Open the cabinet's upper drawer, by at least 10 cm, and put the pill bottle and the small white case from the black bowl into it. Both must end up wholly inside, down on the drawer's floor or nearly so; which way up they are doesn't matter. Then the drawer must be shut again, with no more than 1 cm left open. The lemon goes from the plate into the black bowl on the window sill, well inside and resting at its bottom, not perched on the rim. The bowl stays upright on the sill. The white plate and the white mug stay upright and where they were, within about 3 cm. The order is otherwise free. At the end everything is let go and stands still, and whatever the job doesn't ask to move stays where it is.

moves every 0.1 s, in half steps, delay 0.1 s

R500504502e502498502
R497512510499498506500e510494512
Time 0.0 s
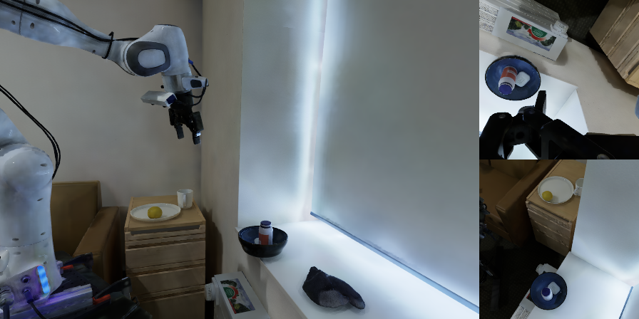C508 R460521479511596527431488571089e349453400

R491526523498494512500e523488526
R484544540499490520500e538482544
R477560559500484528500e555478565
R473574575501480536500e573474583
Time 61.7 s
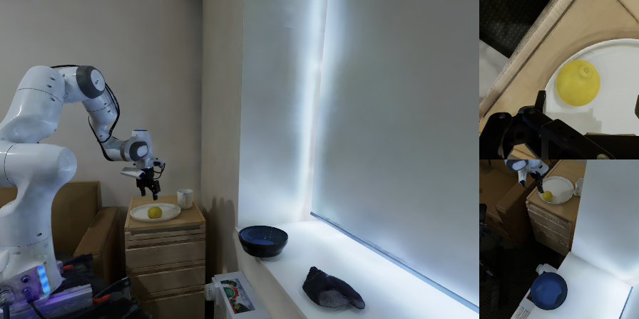C508 R391602589504599515419495558089e363475484

R528518502488514496500
R527516498488512496500
R529516492488512496500
R530516490488512496500
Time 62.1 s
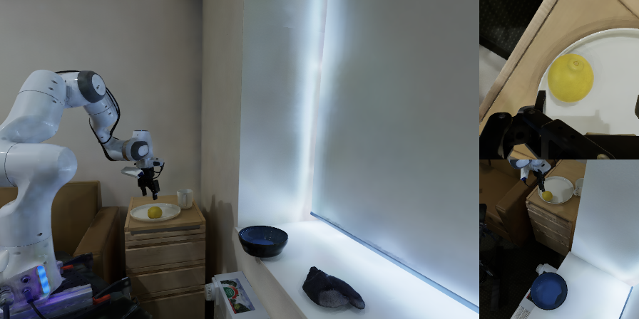C508 R389603594504599512423495564089e361479487

R532516490488510496500
R532516488488510496500
R533514483488508496500
R536514477490504497500
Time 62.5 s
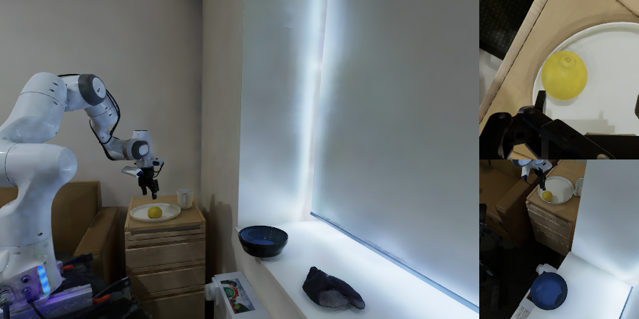C508 R388603596505599511426496567089e361481488

R536514473490502497500
R537514471490502497500
R537512469490502497500
R537512469490502497500
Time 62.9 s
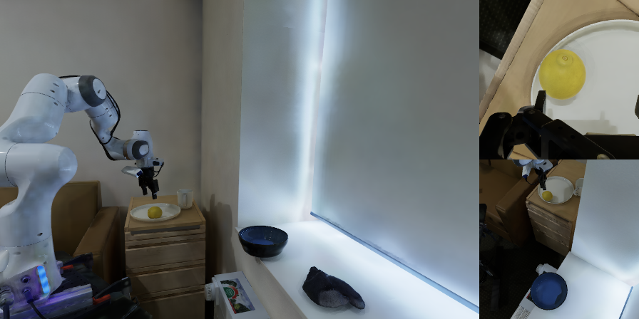C508 R389603597505599510427497568089e361482489

R532510474492502497500
R521508481
R510504487
R501502492
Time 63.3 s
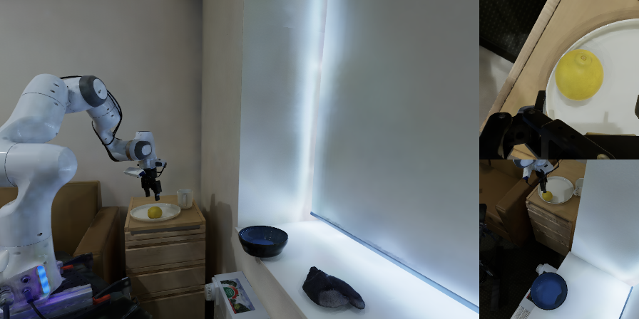C508 R393605594507600507427500569089e361482489

R497500495
R495500495
R494500497
R494498497
R494498499
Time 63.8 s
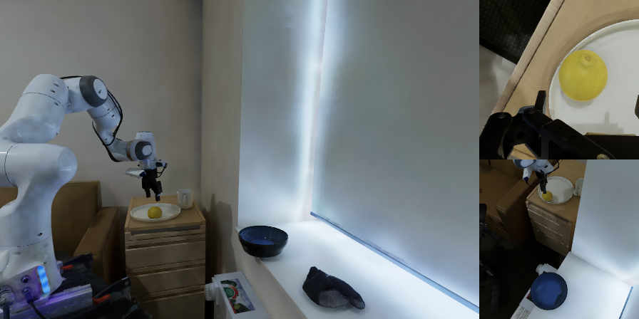C508 R394605593507600506427501569089e362482490

R496496499
R498496500
R498496498
R500496498
R500496498
R500496500
hold
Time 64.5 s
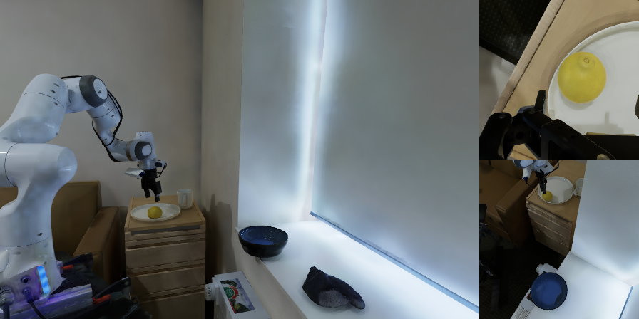C508 R393605593507600506427501569089e362482489

hold
hold
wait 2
R503530505
R505560507
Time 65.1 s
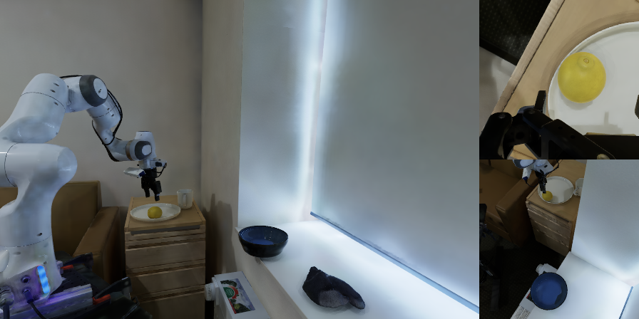C508 R393605593506600506427500569089e362482489

R509574509
R510586514
R512588518
R509580522
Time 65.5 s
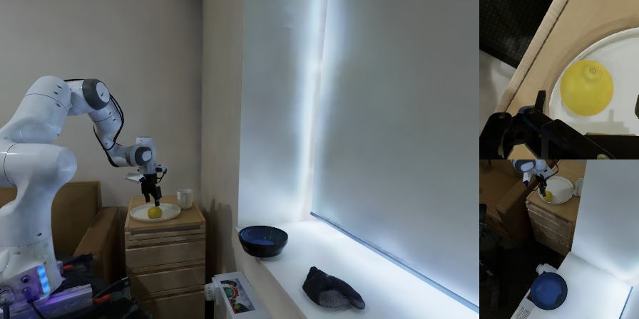C508 R393613592506600506428501569089e363485491

R508570525
R506556527
R506546527
R504534527
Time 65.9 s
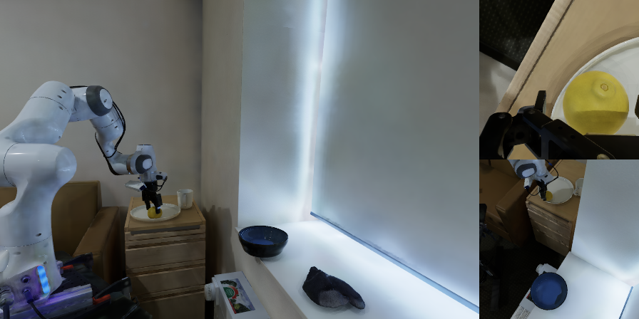C508 R394621591507600505427501569089e363490494

R504524525
R503518523
R503516521
R501516518
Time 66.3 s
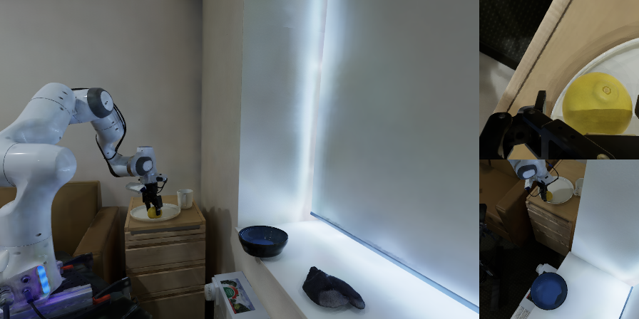C508 R394623592507600505427501569089e364491495

R501516518
R502514516502500500460
R502514514502500500460
R502512514502500500460
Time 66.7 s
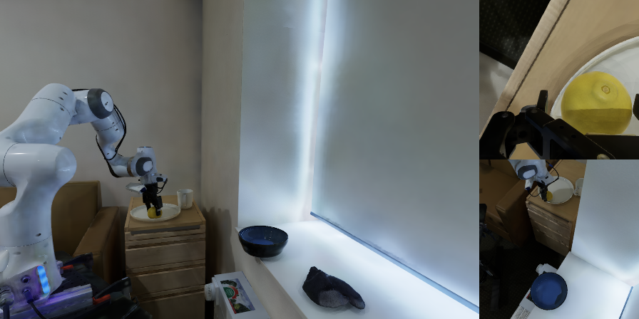C508 R394624593507600506427501569081e363492495

R503512510502498500460
R503510505500498500460
R504510501500498500460
R505462497500498500460
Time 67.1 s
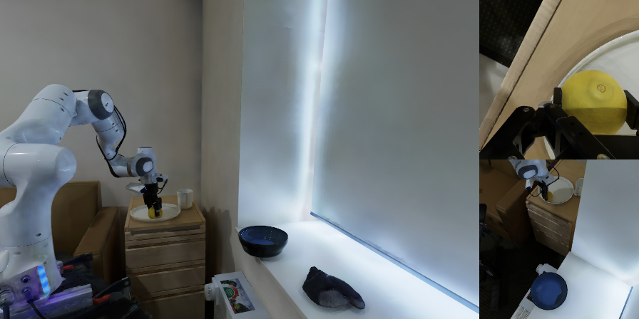C508 R394624594506600507428500570061e364492496

R507412491500496500460
R508364485
R505326477
R499352467
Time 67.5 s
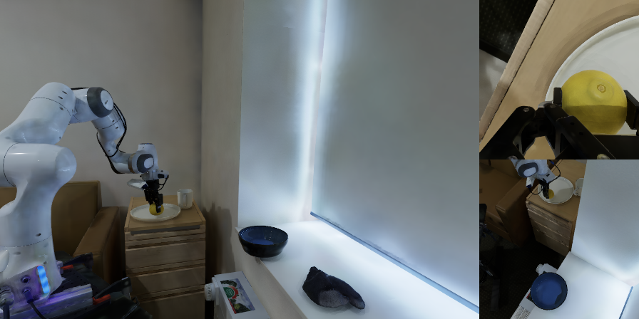C508 R395616596506599509428498569061e364489494

R494398459494498499490
R494450455492498499490
R496482455492498497490
R500490460493498495490
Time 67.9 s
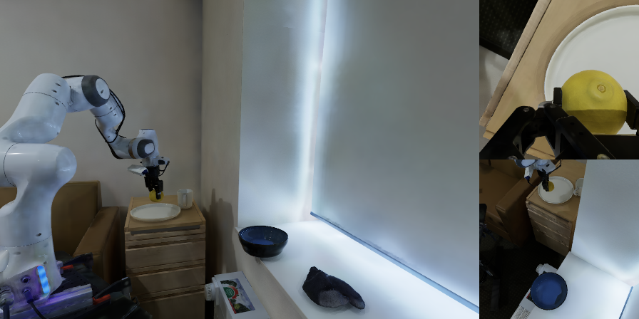C508 R395602596505599510428497570061e364481489

R499488465493496495490
R498482473
R497480481
R500482488
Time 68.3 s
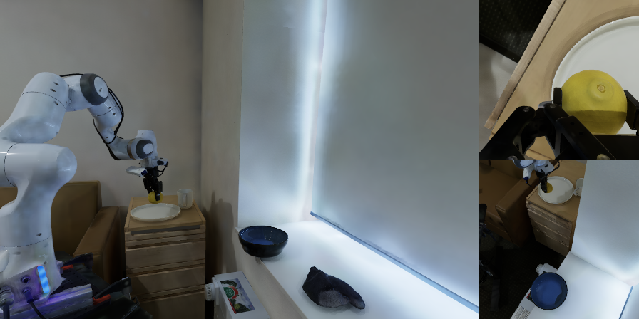C508 R395602593507600507427500568061e363480488

R501490494
hold
R500504502
R499508504
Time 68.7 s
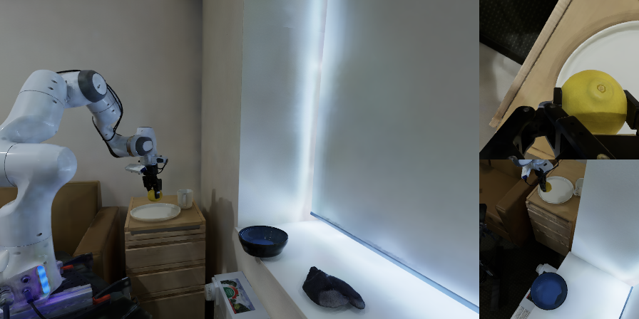C508 R395600591507600506427500568061e363478486

R499506506
R499506506
R501504508
R501504506
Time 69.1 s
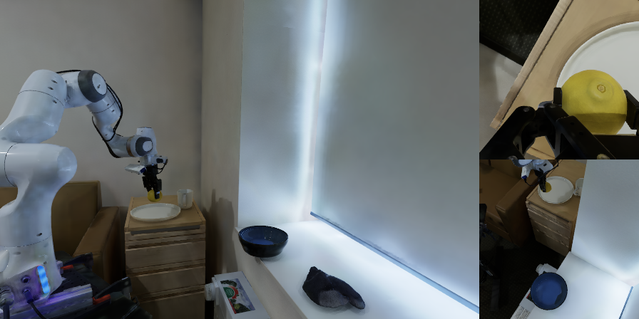C508 R395600591507600506427501568061e363478486

R501504506
R501504506
R501504506
R501504508
R501502508
R501500508
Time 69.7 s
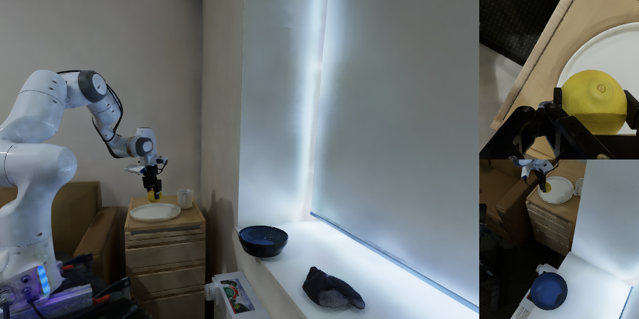C508 R395600591507600506427501568061e363478487

R501500506
R501500504
hold
hold
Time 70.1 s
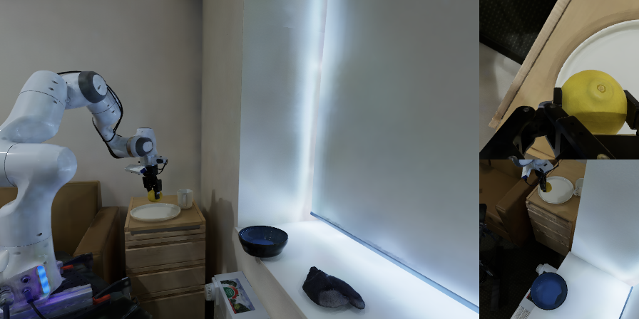C508 R395601592507600506427501568061e363479487

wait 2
R525498481
R548496462
R564494447
R575492432
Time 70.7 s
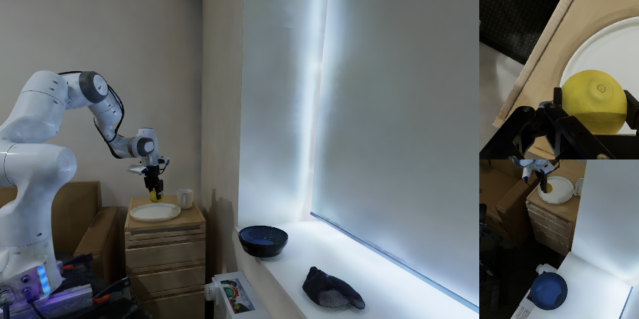C508 R399601591507600506428501570061e364479487

R574486424
R568480421504494501490
R566476419504494501490
R563476416504494503490
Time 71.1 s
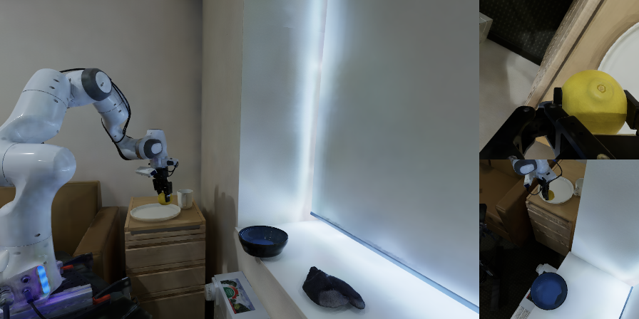C508 R411602583508600506429501571060e369477485

R561476416502494502490
R561478416502494502490
R562478418502492500490
R560480420504492501490
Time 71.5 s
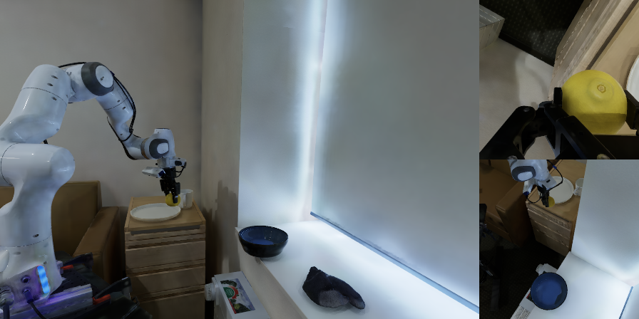C508 R423600574508600506429501571060e373473481

R560480420504492501490
R560480418504494501490
R560480422504494503490
R560480422504494503490
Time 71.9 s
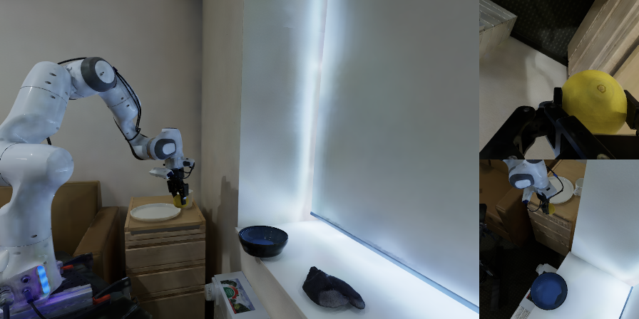C508 R434599565508599506429502571060e377470477

R560480422504494503490
R557482425504494501490
R557482425504494501490
R555482425504494503490
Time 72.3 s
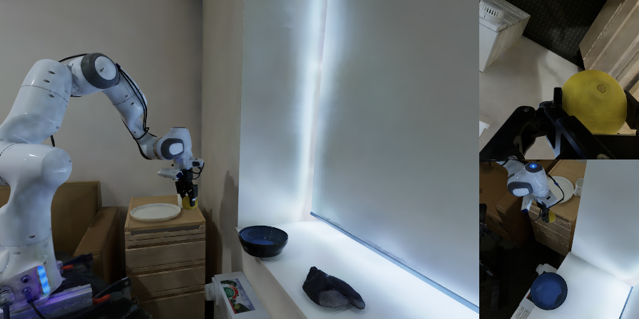C508 R446598556509599506429502571060e381468474

R555482427504494503490
R557482427506494503490
R557482427506494503490
R552482431506494503490
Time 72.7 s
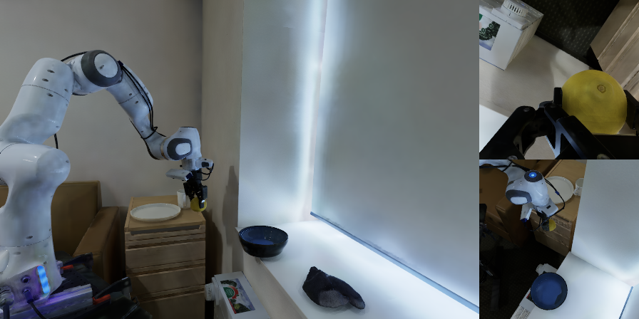C508 R457597547509599505429503570060e385467471

R554482431506494503490
R554484431506496503490
R552484433506496503490
R554484433506496503490
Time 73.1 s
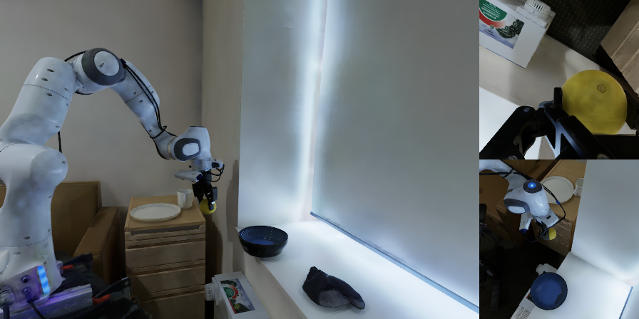C508 R469596537509599505429503570060e389467468

R556482433506494503490
R556482437506494501490
R559480440506494501490
R561480442506496501490
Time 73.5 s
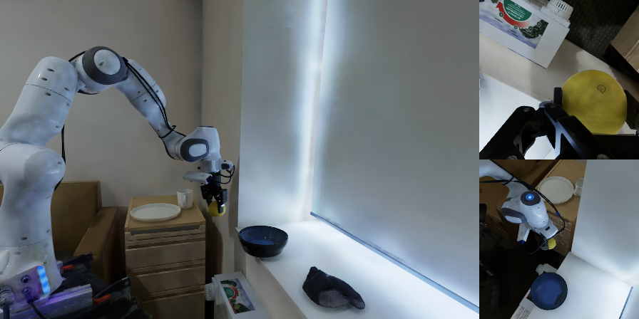C508 R479595527509599506429503570060e393467465

R561480444506496503490
R563482442506496503490
R563486442506494503490
R562490446505494505490
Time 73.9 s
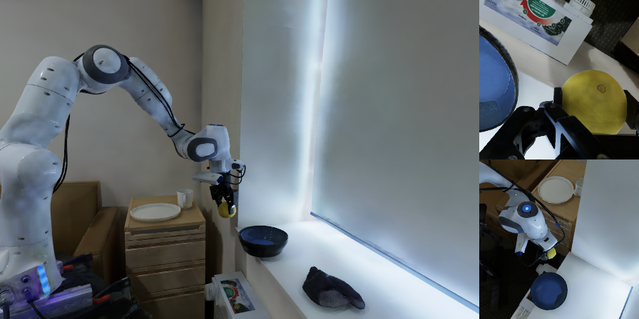C508 R490593518510599507429503570060e397467462

R564492447503494505490
R566496449503494505490
R565496453504494503490
R568498451504494503490
